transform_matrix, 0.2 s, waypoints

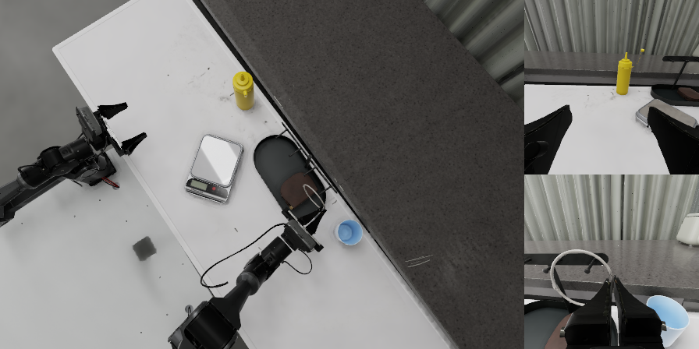R 483 -207 171, 99 15 -4, 15 -99 -1, 4. L 186 297 175, 98 1 -17, 1 -100 0, 100. Camera 316 -169 1096, 10 14 -98, 83 -55 0
right matrix: 0.042 0.153 0.987 0.483 -0.001 -0.988 0.153 -0.207 0.999 -0.007 -0.041 0.171; gripper: 0.004
left matrix: 0.173 0.006 0.985 0.186 0.005 -1.000 0.006 0.297 0.985 0.004 -0.174 0.175; gripper: 0.100

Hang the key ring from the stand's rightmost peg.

right matrix: 0.064 0.153 0.986 0.501 0.004 -0.988 0.153 -0.208 0.998 -0.006 -0.064 0.161; gripper: 0.000
